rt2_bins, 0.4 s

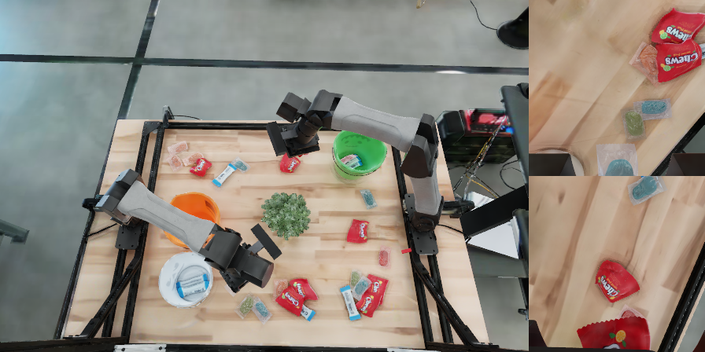R 212 -86 155, 10 23 -97, 92 34 18, 47. L -208 110 139, -6 -17 -98, -78 -61 15, 23. Camera -305 24 1045, 41 1 -91, 2 -100 -1

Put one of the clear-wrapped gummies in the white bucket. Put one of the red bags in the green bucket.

0 123 93 147 128 136 124 107 133 167 134 134 114 110 191
